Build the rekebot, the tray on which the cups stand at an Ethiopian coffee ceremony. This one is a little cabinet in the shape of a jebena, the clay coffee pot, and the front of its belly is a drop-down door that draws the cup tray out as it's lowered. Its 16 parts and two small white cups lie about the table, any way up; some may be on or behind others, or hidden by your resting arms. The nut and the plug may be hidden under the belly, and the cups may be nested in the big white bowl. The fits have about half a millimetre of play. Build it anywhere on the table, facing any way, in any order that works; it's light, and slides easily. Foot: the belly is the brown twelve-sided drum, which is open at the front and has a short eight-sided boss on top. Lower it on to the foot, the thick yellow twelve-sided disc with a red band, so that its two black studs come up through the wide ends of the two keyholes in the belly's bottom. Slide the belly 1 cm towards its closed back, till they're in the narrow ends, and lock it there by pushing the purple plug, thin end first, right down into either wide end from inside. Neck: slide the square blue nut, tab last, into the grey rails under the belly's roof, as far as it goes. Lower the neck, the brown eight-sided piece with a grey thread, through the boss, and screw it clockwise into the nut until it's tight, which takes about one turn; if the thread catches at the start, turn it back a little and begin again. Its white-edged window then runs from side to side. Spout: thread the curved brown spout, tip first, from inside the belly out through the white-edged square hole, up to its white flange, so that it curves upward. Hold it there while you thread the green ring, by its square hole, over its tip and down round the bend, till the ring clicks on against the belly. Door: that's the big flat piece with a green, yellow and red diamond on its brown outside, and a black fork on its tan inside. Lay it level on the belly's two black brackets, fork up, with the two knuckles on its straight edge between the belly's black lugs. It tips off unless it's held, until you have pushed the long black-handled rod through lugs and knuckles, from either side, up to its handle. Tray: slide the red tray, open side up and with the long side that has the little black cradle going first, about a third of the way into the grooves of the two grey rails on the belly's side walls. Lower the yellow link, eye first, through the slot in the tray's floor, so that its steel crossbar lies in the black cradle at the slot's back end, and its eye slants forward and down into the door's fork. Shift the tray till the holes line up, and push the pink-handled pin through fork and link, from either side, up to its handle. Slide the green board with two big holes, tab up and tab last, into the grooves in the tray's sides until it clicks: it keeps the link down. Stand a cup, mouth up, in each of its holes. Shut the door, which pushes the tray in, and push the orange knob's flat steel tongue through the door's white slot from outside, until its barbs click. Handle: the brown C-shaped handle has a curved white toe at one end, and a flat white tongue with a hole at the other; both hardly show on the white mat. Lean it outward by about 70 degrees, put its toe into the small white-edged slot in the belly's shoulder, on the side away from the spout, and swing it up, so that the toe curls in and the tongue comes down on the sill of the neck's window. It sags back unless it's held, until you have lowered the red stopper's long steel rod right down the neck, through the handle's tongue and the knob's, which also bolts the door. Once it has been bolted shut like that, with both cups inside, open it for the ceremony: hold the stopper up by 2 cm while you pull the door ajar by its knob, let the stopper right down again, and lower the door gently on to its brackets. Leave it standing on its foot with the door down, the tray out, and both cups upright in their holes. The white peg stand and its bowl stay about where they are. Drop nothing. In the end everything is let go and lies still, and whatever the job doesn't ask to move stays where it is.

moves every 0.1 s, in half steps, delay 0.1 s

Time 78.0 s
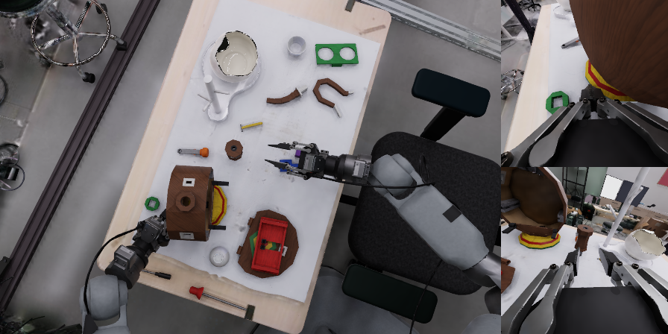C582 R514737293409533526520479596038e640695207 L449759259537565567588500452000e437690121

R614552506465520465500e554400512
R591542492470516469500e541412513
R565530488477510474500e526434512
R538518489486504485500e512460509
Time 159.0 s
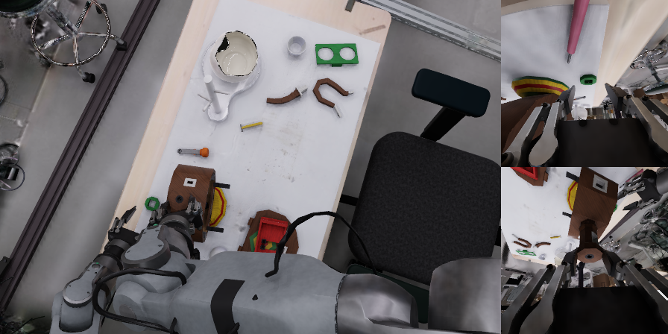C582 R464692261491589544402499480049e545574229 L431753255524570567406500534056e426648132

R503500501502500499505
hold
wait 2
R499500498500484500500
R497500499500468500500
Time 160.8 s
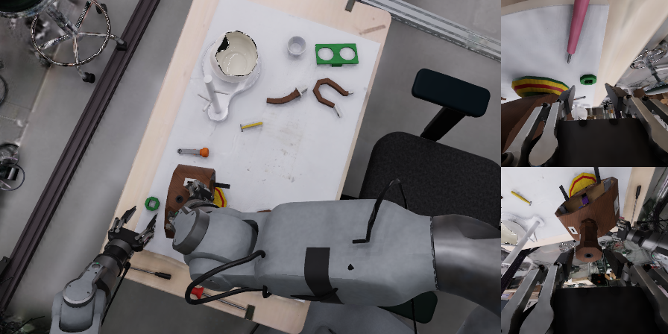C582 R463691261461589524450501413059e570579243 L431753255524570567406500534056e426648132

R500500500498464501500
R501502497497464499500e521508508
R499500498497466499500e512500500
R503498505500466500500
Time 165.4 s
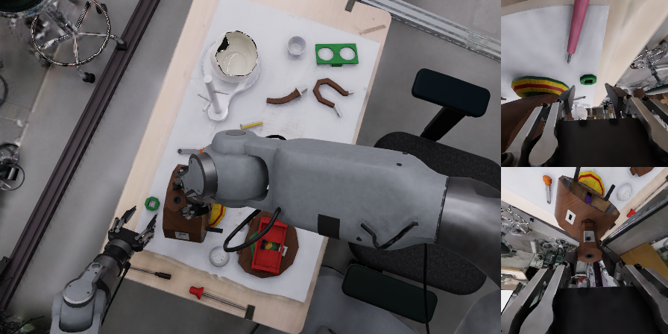C582 R462692259456589489525500403044e572581245 L431753255524570567406500534056e426648132

R505502501502532499490
R505502501502532499490e484468463
R504502500502534499490e474462453
R507502503502534499490
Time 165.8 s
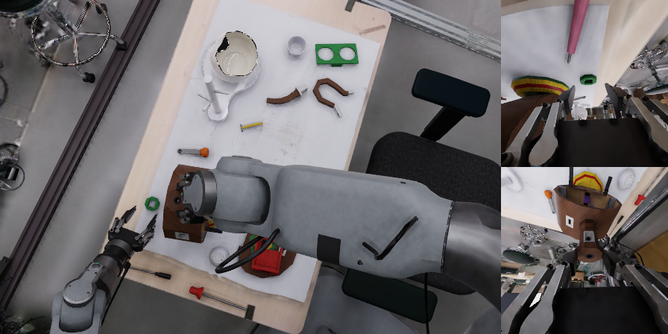C582 R462692260454589500499500400044e570576239 L431753255524570567406500534056e426648132

R504502502500534500490
R504502502500534500490e471474457
R504502502502532499490e467472454
R505502501501532497490
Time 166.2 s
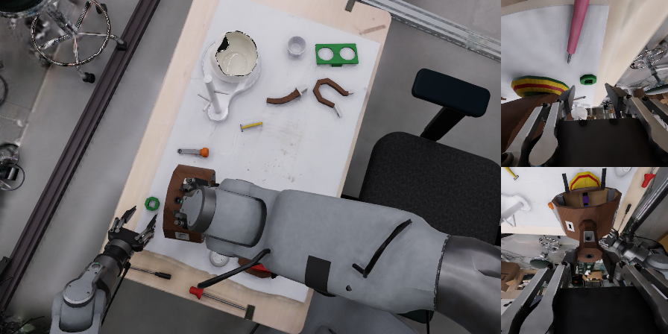C582 R462692260456589512474500404044e565571231 L431753255524570567406500534056e426648132

R505502501501534497490
R503502501502520499490
Re502502503
Re508504509
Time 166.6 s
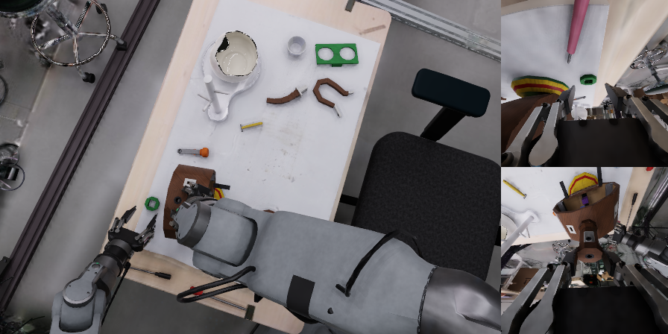C582 R462692260459589520457501410044e560568226 L431753255524570567406500534056e426648132

hold
R503500501500514500490
R504500502500528500490
R503502501500532500490
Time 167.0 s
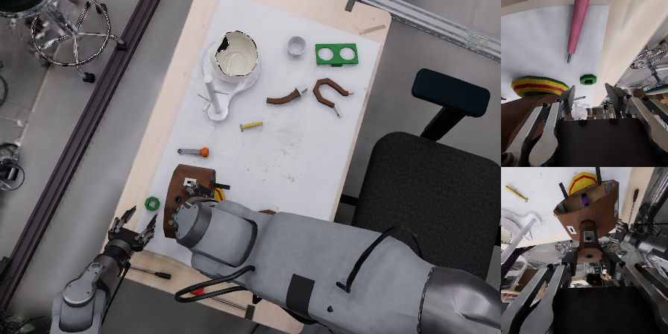C582 R462692261460589523450500413044e560568226 L431753255524570567406500534056e426648132

R503502501500534500490e487506506
R503502501502534499490e490510515
R501502497499534498490
R501502497499532498490
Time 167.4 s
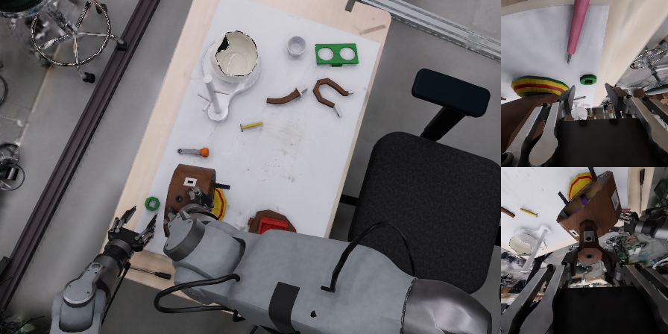C582 R463692261468589532429500429044e556568225 L431753255524570567406500534056e426648132

R501500502500532500490e483512515
R501500502500534500490e486518527
R501502497498534501490
R501502497500534500490
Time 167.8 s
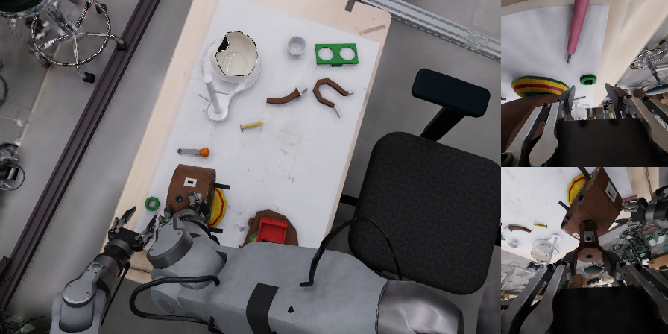C582 R464692261477589539414499449044e552570226 L431753255524570567406500534056e426648132

R501500502501534497490e476520519
R501500502499534498490e479526531
R499502498498534501490
R500502500500534500490
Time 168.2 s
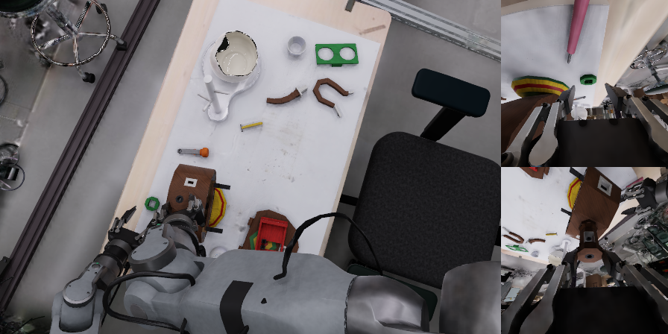C582 R464692261488589544404500473044e546573228 L431753255524570567406500534056e426648132

R500500500500534500490e474524518
R501500502500532500490e480528529
R499502498498530501490
R499502498498524501490
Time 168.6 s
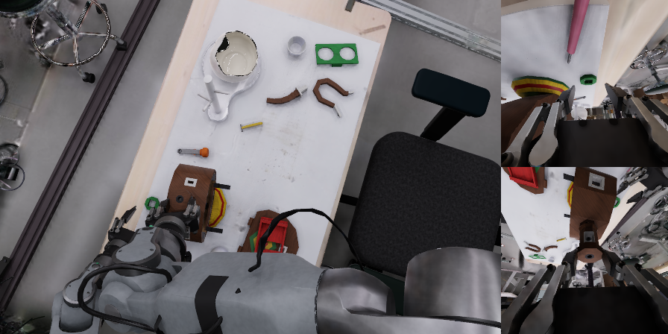C582 R465692261498589546400500497044e541577231 L431753255524570567406500534056e426648132

R500500500499520498490
R502500499499518498490e489522521
R502500499500518500490e491522524
R501502497498518501490
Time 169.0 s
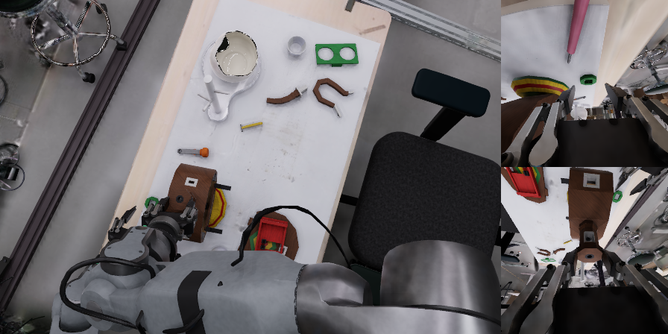C582 R465692261506589546401500512044e538580232 L431753255524570567406500534056e426648132

R499500498498518501490
R499500498498510501490
hold
hold
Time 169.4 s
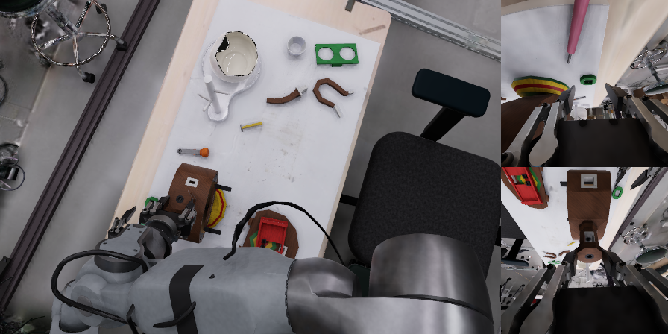C582 R465692261509589544402500521044e536581233 L431753255524570567406500534056e426648132

hold
R500500500500500500517
R500500500500500500517
R500500500500500500514
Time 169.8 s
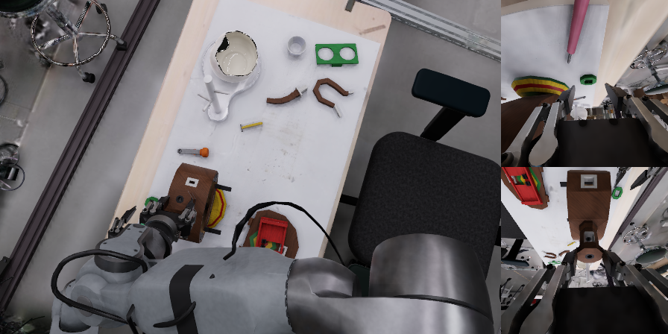C582 R465692261509589544402499521049e536581233 L431753255524570567406500534056e426648132

R500500500500500500505
hold
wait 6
R500490496
R498478489
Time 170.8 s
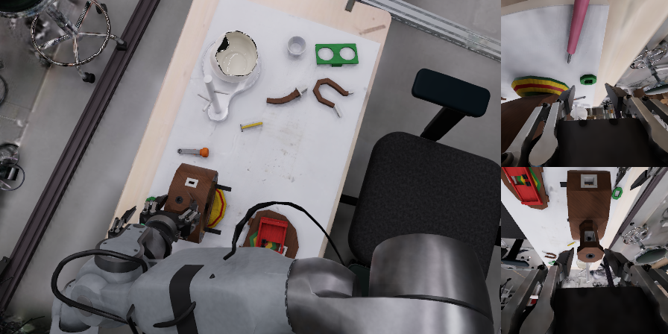C582 R465692261509589544402499521059e536581233 L431753255524570567406500534056e426648132

R496472486
R496472486
R496472486
R497482490
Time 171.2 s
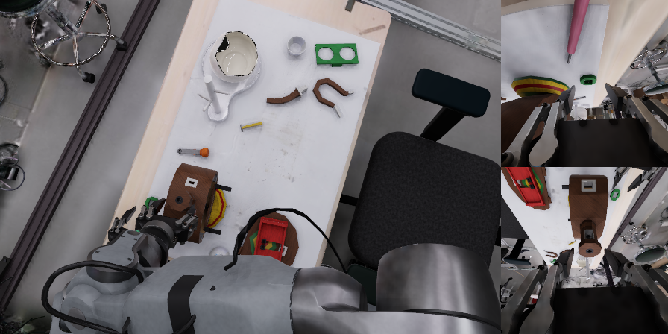C582 R464687259509589544402499521059e537579231 L431753255524570567406500534056e426648132

R499480494
R501476495
R499468494
R499470494
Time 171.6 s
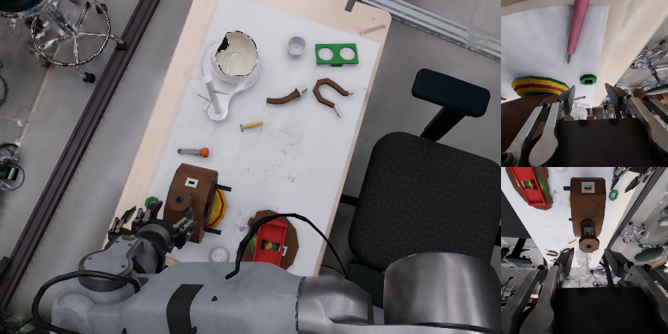C582 R464683257509589544402499521059e538577229 L431753255524570567406500534056e426648132

R497470495
R499472494
R498472497500500500462
R499470498500500500462
